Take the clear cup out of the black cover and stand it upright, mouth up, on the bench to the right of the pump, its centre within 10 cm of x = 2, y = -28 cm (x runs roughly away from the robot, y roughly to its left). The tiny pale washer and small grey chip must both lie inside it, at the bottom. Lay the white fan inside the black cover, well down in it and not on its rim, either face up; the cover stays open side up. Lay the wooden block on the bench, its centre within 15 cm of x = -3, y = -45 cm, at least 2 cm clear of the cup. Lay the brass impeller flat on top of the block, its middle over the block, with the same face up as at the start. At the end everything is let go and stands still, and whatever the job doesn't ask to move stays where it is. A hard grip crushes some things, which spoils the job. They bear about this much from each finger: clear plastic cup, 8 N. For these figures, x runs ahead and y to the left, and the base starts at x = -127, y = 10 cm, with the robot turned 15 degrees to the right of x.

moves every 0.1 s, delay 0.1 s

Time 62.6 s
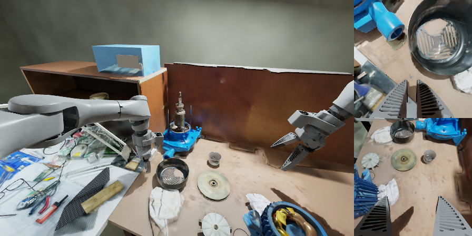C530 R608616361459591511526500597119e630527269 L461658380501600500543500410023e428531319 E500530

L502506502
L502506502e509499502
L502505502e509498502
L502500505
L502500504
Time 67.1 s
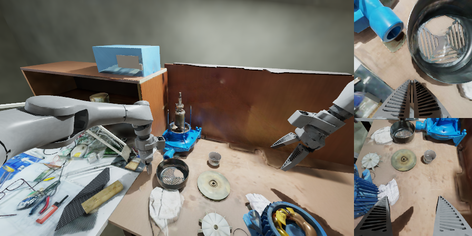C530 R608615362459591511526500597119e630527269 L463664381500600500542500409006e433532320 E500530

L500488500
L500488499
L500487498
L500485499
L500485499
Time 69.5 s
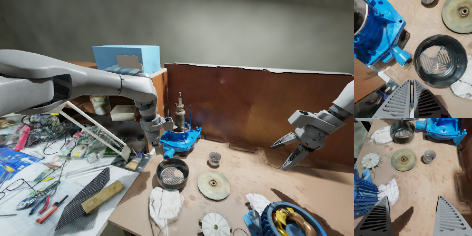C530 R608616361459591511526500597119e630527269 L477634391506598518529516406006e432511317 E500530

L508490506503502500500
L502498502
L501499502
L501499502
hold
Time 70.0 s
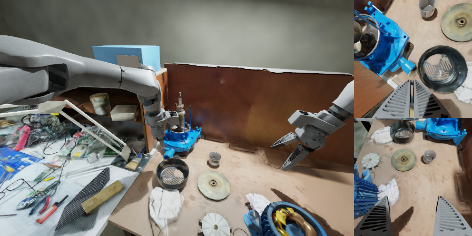C530 R608616361459591511526500597119e630527269 L482629394508597523526520406006e432506316 E500530

hold
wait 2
L505501503501500499500e501502501
L522503509503501497500e505509504
L548507514505502494500e511518508
L570512517508502490500e517528510
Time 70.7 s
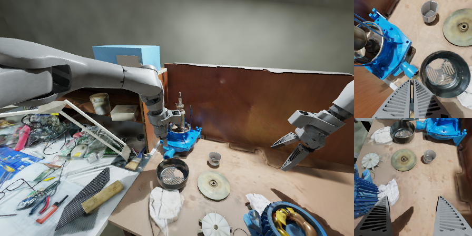C530 R608616361459591511526500597119e630527269 L488628398511596527526524406006e434508317 E500530

L586514516509500487500e521537511
L598513512508498483500e524545510
L600514507506495481500e526551508
L594515502504491479500e526555504
L583517498501487479500e526558499
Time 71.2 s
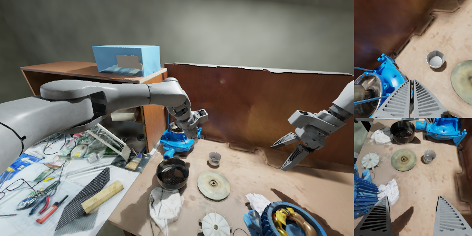C530 R608616361459591511526500597119e630527269 L531628409533583545539531413006e444527321 E500530

L566521495498483480500e525559495
L548529491494481483500e523557491
L532536486491480485500e521552488
L519540483490481489500e518546486
L510540482490483491500e514539486
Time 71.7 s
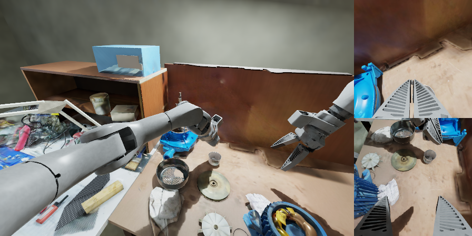C530 R608616361459591511526500597119e630527269 L555636410540574554572512431005e455551318 E500530

L505535483491487494500e510529488
L503524487494492496500e506518492
L503511492497497498500e503508496
L502503497
L502501499
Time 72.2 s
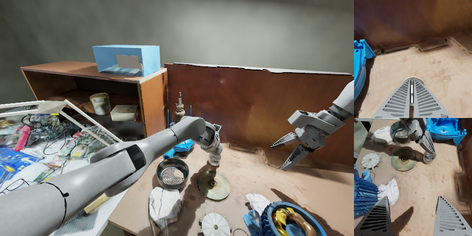C530 R608616361459591511526500597119e630527269 L557647404537577553582500443005e458562314 E500530

L502501499
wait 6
L500506500
L500512500
L499516501
L500516501
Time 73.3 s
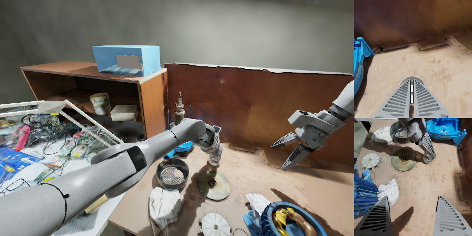C530 R608616361459591511526500597119e630527269 L557650404537577552582499443005e459562314 E500530

L500516501
L500515500
L500512500
L500506500500500501514
L500502501500500501508
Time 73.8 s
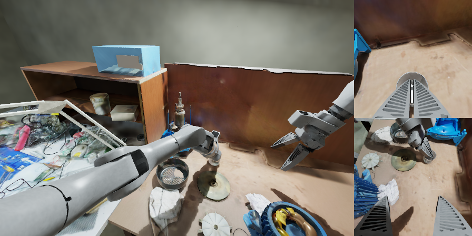C530 R608616361459591511526500597119e630527269 L557657404537577552582499443007e461563313 E500530

hold
hold
hold
hold
L499493501
L499488500
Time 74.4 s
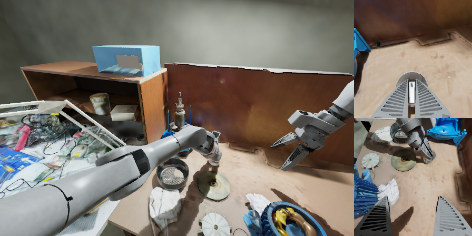C530 R608616361459591511526500597119e630527269 L557657404537577552582500443014e462563313 E500530

L499485499
L499485499
L499485500
L500485500
L500485499500501500540
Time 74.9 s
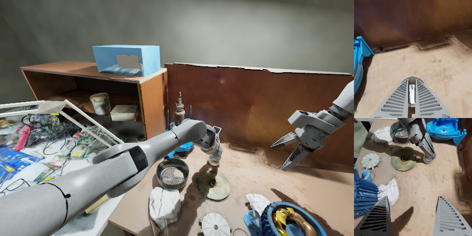C530 R608616361459591511526500597119e630527269 L557650405537577553582500443014e460562314 E500530

L499485499500501500540
L498485499500500500540
L499487499500500500530
L500493499499500500521
L499498499499500500508
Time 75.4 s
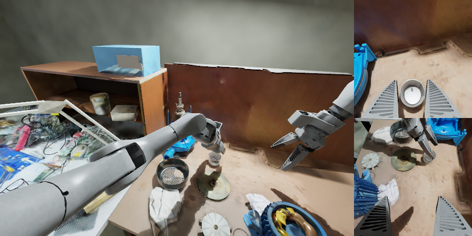C530 R608616361459591511526500597119e630527269 L557643405537576553582500443075e458561314 E500530

hold
hold
hold
hold
hold
hold
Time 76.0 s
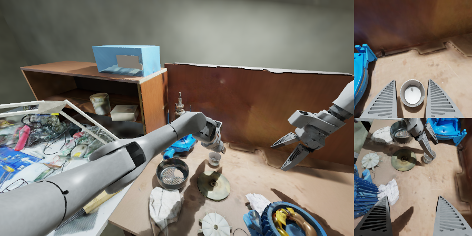C530 R608616361459591511526500597119e630527269 L557642404537577553582500443079e458560315 E500530

hold
L503496500501503500500e499497502
L510486498504509502500e495489505
L516475493508518504500e491478510
L515472484509525507500e486468513
L503481474507528510500e482461513
L486495465504528514500e480458512
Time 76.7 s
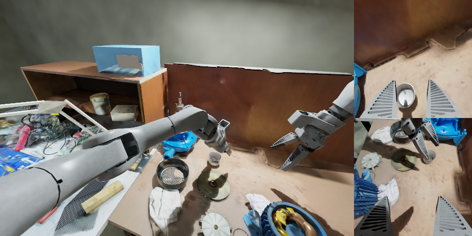C530 R608616361459591511526500597119e630527269 L564636396546576546562509422079e454552318 E500530

L468507461501526515500e478458509
L457514462498521515500e479462506
L456513471497515513500e483469503
L469507483497509508500e490480502
L485501496499503503500e495491501
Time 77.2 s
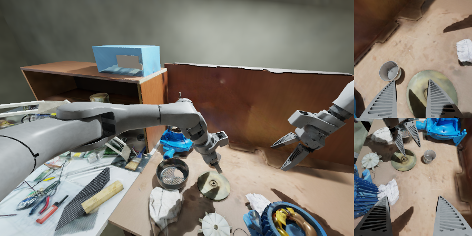C530 R608616361459591511526500597119e630527269 L549643376541587526525516405079e446536321 E500530

L496499502
hold
hold
hold
L509499484500506502500e508494501
L527498442498519507500e526481500
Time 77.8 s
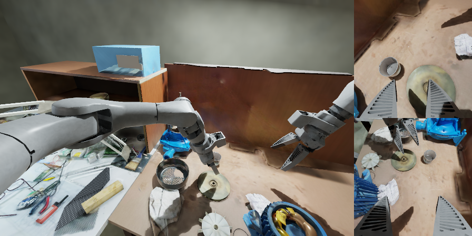C530 R608616361459591511526500597119e630527269 L546644374540588525523516404079e446532321 E500530

L533501394496534514500e547466497
L510508371496543523500e560456490
L472514381498542529500e562455482
L447514413500534529500e554461479
L453508453502521521500e536474483
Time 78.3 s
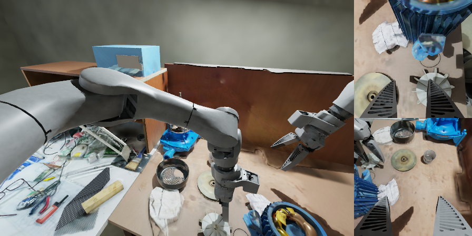C530 R608616361459591511526500597119e630527269 L545650323513599499462504407079e466518318 E500530

L479501486502509509500e516488491
L495499499501503502500
hold
hold
hold
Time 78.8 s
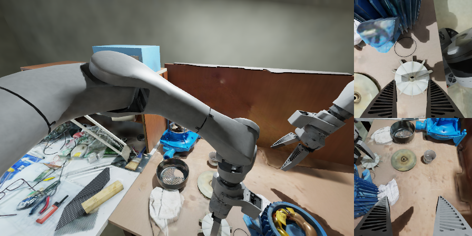C530 R608616361459591511526500597119e630527269 L536651315500600500450500413079e474512314 E500530

hold
hold
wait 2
L499503500500500500525
L499506500500500500525
L499507500500500500515
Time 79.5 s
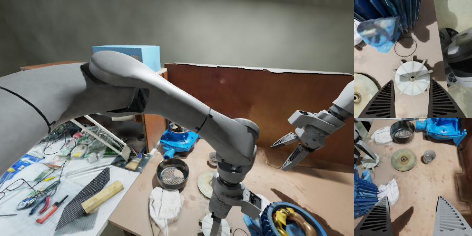C530 R608616361459591511526500597119e630527269 L536651315500600500450500413095e474512314 E500530

L500505500
L501505500500500500517
L501505500500500500516
L501506500500500500510
L502505501
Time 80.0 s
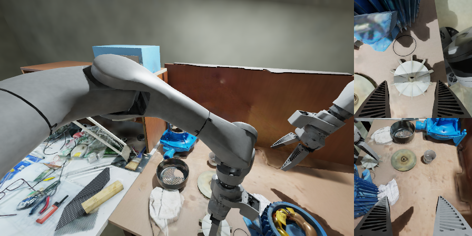C530 R608616361459591511526500597119e630527269 L535654315500600500450500414118e475514314 E500530

L502505500
L501505500
L501504500
L501504500
L501504500
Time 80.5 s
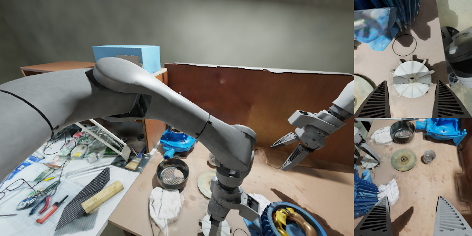C530 R608616361459591511526500597119e630527269 L535655315499600500450500414119e475515314 E500530

L501504500
L502503500
L502503500
L501504500
L501504500
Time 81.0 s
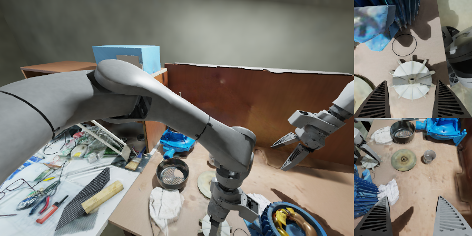C530 R608616361459591511526500597119e630527269 L535657315499600500450500414119e475516314 E500530

L501504500
L501503500
L501503500
L501502500
L502502500
